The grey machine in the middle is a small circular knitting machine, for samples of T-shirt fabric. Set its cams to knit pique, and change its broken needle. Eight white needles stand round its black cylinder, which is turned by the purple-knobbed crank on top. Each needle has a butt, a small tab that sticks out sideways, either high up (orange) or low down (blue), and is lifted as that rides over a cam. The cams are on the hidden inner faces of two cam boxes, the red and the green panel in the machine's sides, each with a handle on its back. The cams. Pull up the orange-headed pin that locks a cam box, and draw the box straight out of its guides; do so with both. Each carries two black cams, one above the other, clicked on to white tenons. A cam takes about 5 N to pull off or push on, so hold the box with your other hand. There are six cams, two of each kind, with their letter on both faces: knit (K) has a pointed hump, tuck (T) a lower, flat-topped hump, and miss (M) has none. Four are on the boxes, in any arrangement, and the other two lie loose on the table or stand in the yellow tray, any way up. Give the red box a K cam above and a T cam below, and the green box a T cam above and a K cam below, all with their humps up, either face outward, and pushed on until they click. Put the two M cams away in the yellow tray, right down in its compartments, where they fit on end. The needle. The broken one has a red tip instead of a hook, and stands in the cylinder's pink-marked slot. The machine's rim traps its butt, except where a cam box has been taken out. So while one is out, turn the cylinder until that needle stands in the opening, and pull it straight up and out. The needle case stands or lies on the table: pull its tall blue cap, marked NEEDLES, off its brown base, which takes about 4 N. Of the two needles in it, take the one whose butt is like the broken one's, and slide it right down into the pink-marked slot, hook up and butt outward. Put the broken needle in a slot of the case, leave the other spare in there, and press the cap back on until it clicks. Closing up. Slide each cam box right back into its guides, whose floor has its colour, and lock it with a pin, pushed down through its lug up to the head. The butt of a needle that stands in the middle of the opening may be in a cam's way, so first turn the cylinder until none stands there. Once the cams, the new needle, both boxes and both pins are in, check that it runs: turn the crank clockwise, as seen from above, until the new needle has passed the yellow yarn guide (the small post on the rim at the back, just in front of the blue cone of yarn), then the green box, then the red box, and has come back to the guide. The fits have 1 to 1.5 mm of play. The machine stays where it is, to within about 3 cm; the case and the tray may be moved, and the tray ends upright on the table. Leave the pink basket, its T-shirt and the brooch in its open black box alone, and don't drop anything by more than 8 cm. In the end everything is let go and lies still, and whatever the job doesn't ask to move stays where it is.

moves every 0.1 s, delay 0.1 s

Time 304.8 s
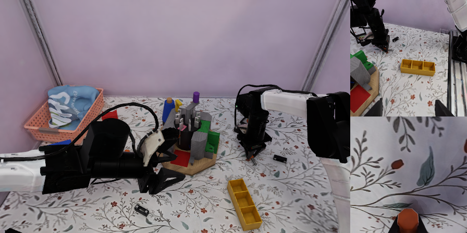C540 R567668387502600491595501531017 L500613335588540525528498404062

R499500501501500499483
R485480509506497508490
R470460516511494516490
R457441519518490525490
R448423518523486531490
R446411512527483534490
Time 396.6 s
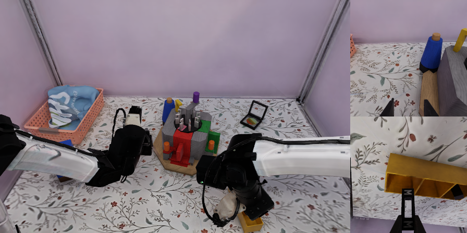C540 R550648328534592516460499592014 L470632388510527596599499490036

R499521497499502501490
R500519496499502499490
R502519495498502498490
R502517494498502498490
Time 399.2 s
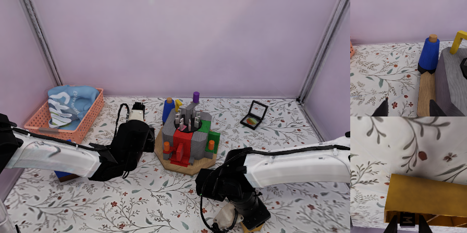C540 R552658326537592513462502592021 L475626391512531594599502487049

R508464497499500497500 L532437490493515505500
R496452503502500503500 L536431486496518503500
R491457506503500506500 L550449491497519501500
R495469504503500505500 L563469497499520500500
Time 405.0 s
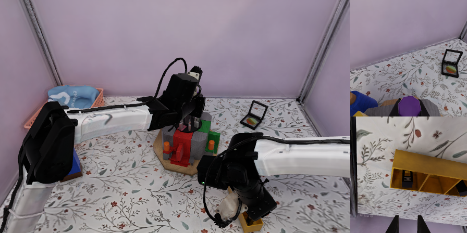C540 R552646327537592514462501592021 L517614409540536584590500457021

L504499495500499499493
L510499489501498499490
L512498483
L514497477
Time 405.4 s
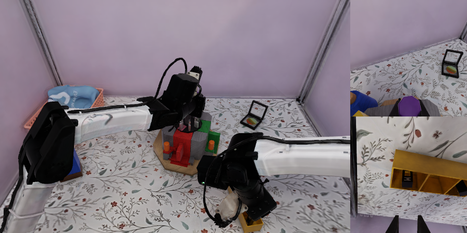C540 R552646327537592514462501592021 L517614409539535585591500458021

L512497471
L508496468501499499490
L501496469
L496496468
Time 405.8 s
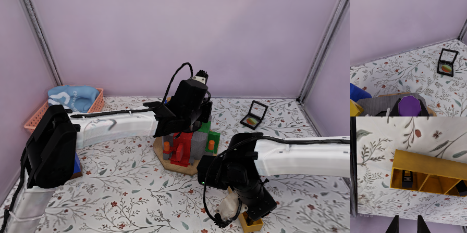C540 R552646327537592514462501592021 L521614402538535586592500460021

L491496470501502499490
L486496472
L482496476501502499490
L479496479
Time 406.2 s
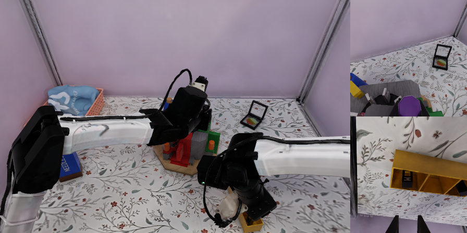C540 R552646327537592514462501592021 L518614393539535585591500458021

L475496485
L472496490
L472496494500502500490
L473496496
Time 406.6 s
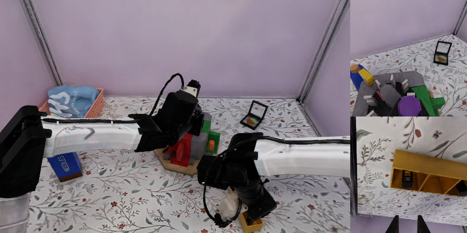C540 R552646327537592514462501592021 L512614389539535585591500458021

L473496502500503500490
L472497506500503500490
L472497512
L471498517
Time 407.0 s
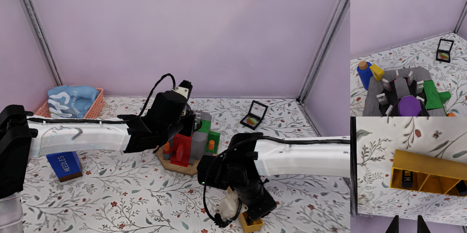C540 R552646327537592514462501592021 L507614389541536584590500456021

L473498524
L473498530
L475499536
L474499544502496499490
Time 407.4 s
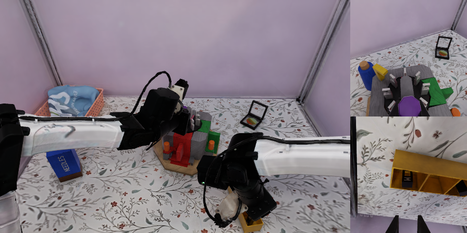C540 R552646327537592514462501592021 L506615390546538580587500451021

L476500551502493499490
L500500500500500500490
L500500500500500500490
L496500497
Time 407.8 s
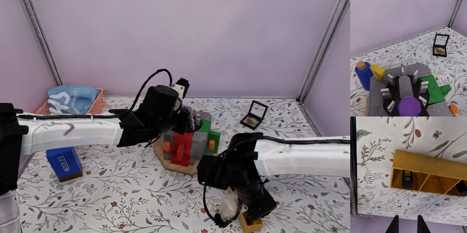C540 R552646327537592514462501592021 L506615390547540579586500449021

L496500497
L493500500
L489500503502499499490
L487500505
L485500505
L482500508
L481500509
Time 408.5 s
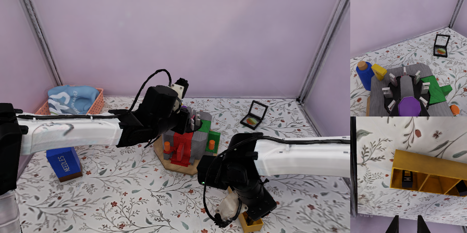C540 R552646327537592514462501592021 L505615391546540580587500450021

L481500510
L483500509
L485500509
L485500509
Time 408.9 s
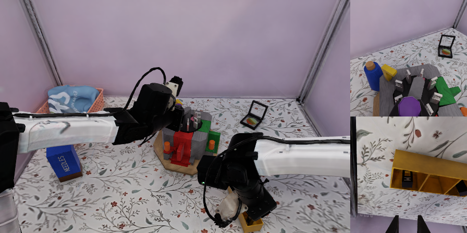C540 R552646327537592514462501592021 L501615394545540580587500451021

L485500510
L485500511
L485501512
L485501514
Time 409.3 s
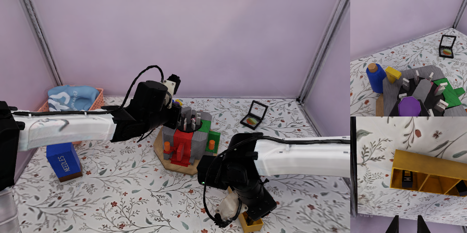C540 R552646327537592514462501592021 L500615396547540579586500449021

L485501516
L485501518501498500490
L485501521
L486501523501496500490
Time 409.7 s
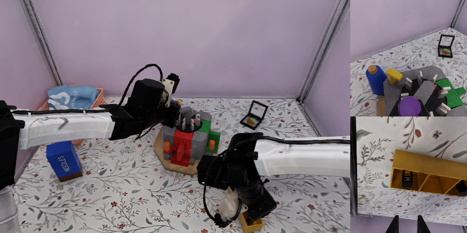C540 R552646327537592514462501592021 L499615397549540578585500447021

L488501525501496500490
L490501524501496500490
L493501522501496500490
L496501521501497500490
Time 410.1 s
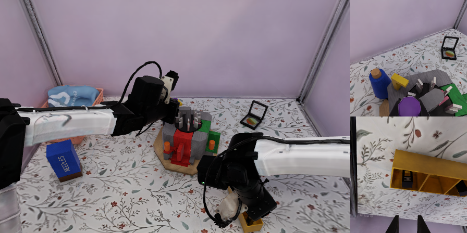C540 R552646327537592514462501592021 L499615402548539579586500448021

L499501518
L502501515
L502501511
L505501509
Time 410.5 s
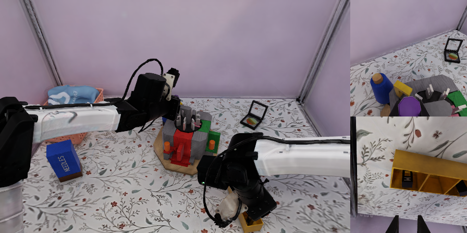C540 R552646327537592514462501592021 L500615405546539580587500450021

L507501508
L510501508
L513501506
L514501505
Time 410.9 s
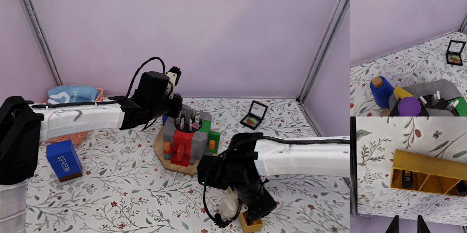C540 R552646327537592514462501592021 L501615408544539580588500452021

L514501505
L514501504
L516501503
L517501501
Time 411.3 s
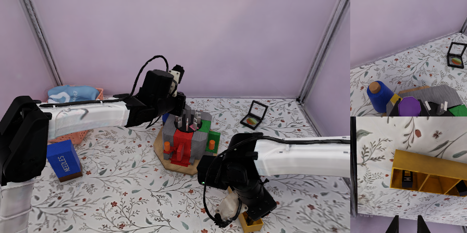C540 R552646327537592514462501592021 L504615410544539581588500453021

L518501500
L519501498
L520501497
L521501495
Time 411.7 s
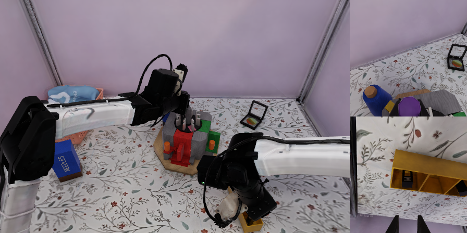C540 R552646327537592514462501592021 L506615411542539582589500454021

L522501494500503500490
L523501492500503500490
L524500490501504500490
L523500488501504500490
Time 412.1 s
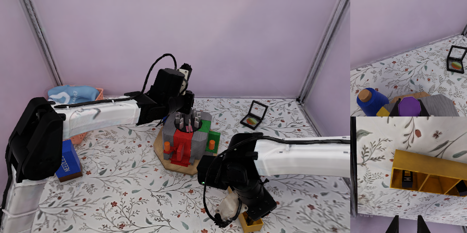C540 R552646327537592514462501592021 L510615412541539582590500455021

L524500486501505500490
L526500484501506500490
L528500482501507500490
L529500480501507500490
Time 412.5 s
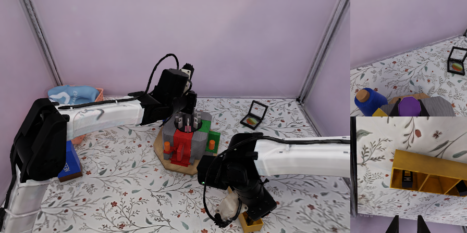C540 R552646327537592514462501592021 L511615412539539583591500458021

L531499477501508500490
L531499474501508500490
L532499472501509500490
L532499468501509500490
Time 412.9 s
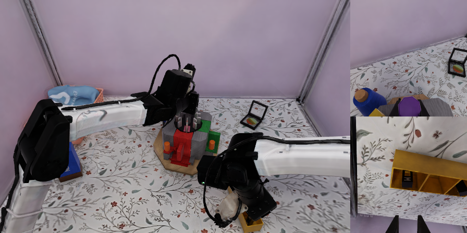C540 R552646327537592514462501592021 L511615412537539585592500460021

L533499465501510500490
L534499462500510500490
L535499458500511500490
L536499454500512500490
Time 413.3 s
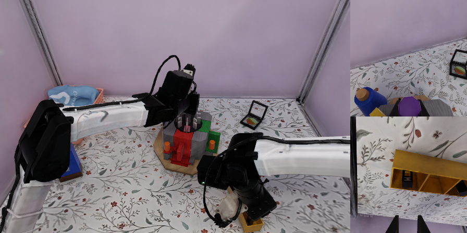C540 R552646327537592514462501592021 L511614412534538586593500463021

L537499450500513500490
L537499447500514500490
L537499443499515500490
L535499440498516501490
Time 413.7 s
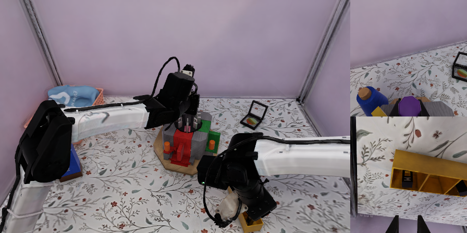C540 R552646327537592514462501592021 L511614412532535588594500466021

L534499436497518502490
L535499437496518502490
L537499438496519502490
L541499440495520502490
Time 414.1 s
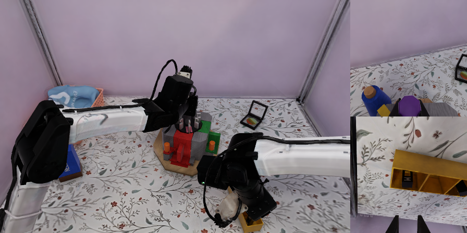C540 R552646327537592514462501592021 L508614411529533590595500469021

L543499440495521502490
L544499440495522502490
L544499440495522502490
L544499440495522502490
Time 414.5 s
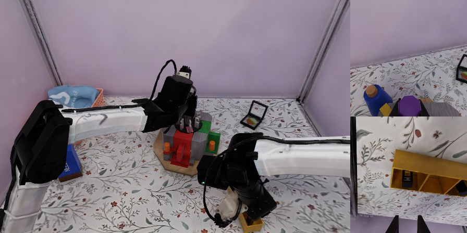C540 R552646327537592514462501592021 L508614411528533590595500470021

L544499440495522502490
L544499440496522502490
L544499440495522502490
L544499440495522502490
L545499440495522502490
L545499440495522502490
L500500500500500500490
hold
L503500498
L505499496
L509500495
L512501493
L513501493
L516501492
L518501491
L521501489499503501490
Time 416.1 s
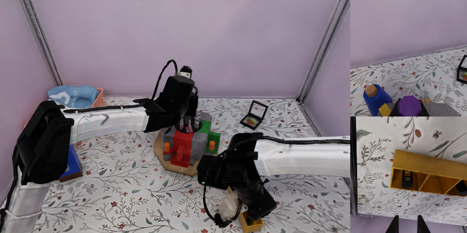C540 R552646327537592514462501592021 L509614411527533590596500472021

L522501488499504501490
L524501486499504500490
L524501485499505500490
L525501483499505500490
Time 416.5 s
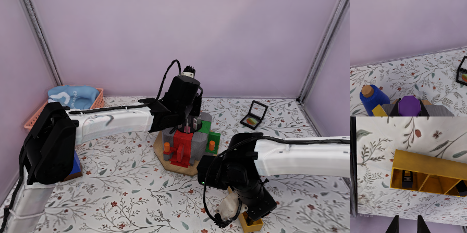C540 R552646327537592514462501592021 L511614411525534591596500474021

L526501482499506500490
L526501480500506500490
L526501479499506500490
L526501478499505500490
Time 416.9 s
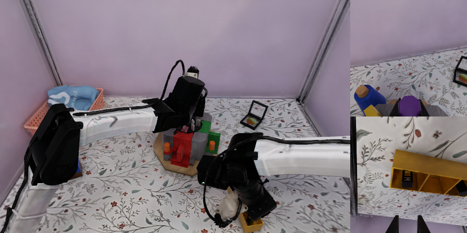C540 R552646327537592514462501592021 L514614410526533591596500473021

L526501476499505500490
L524501476500504500490
L518500481
L514500487
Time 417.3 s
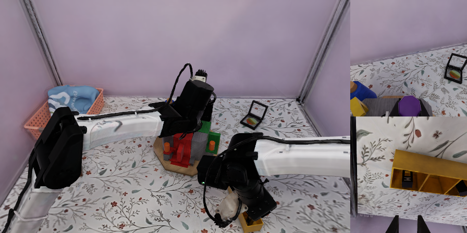C540 R552646327537592514462501592021 L520614404527533590596500471021

L514500489
L515500488500503500490
L517500485500504500490
L517500486500505500490
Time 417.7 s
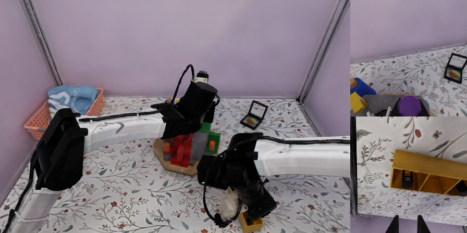C540 R552646327537592514462501592021 L520614403525533591596500473021

L518500486500506500490
L520500485500507500490
L521499485500507500490
L520499486500507500490
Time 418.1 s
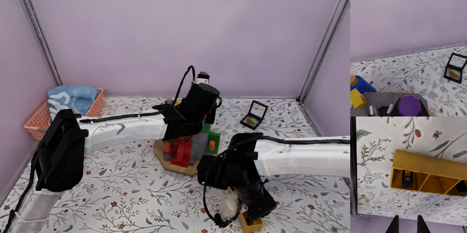C540 R552646327537592514462501592021 L521614402524533591597500475021

L520499487500507500490
L519499488500508500490
L519499488500508500490
L519499488500508500490
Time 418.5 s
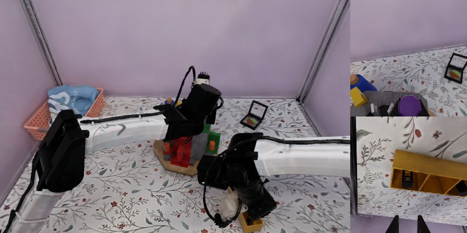C540 R552646327537592514462501592021 L521614402523534591597500476021

L519499488500508500490
L519499488500508500490
L518499489500508500490
L517498485501508499490
L515497482501507499490
L514497481501507499490
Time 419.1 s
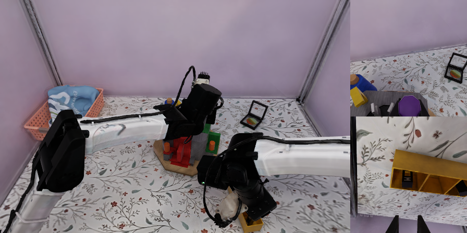C540 R552646327537592514462501592021 L521614402523534591597500476020

L513498477501507499490
L512498475501508499490
L511498475501508499490
L509498475501507499490
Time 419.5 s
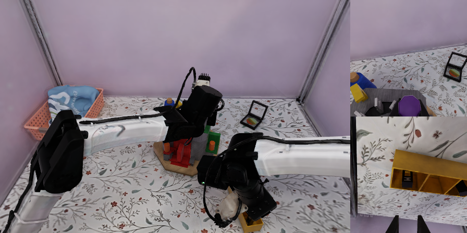C540 R552646327537592514462501592021 L521614399523533591597500475020

L508497475501507499490
L508497476501507499490
L506497476500507499490
L504497476500506498490
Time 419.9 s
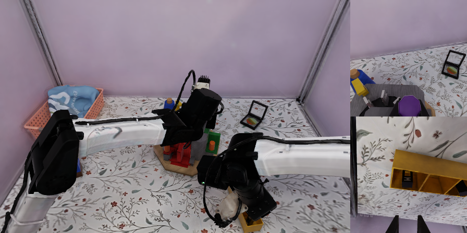C540 R552646327537592514462501592021 L520614397524533591597500474021

L503497477500506499490
L501497478500506499490
L499497480500506499490
L499497481500506499490
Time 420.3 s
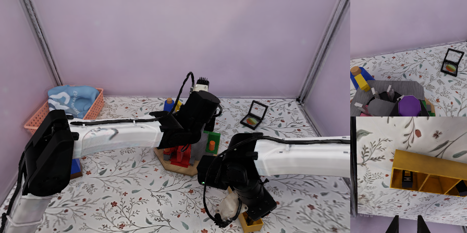C540 R552646327537592514462501592021 L519614394525533591596500473020

L496497484500505499490
L494497486500505499490
L493497488500504499490
L491497489500504499490
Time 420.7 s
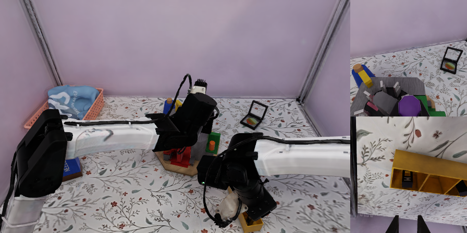C540 R552646327537592514462501592021 L517614392527533590596500471020

L489497490500503499490
L488497490500503499490
L486497492
L486497493
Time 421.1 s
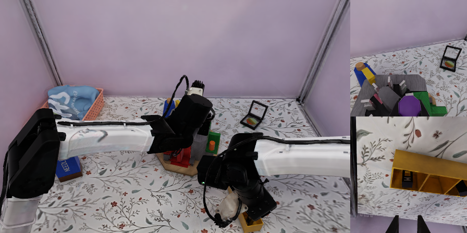C540 R552646327537592514462501592021 L515614390528533590595500470021

L486497494
L486498495
L485498496
L483499497
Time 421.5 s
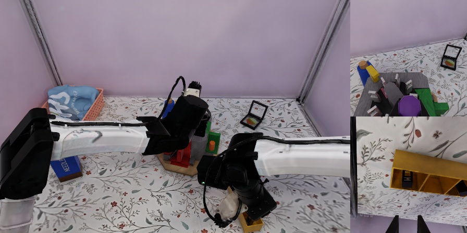C540 R552646327537592514462501592021 L513614389529533590595500469021

L483499498500500500490
L485499499
L488499499
L488499499
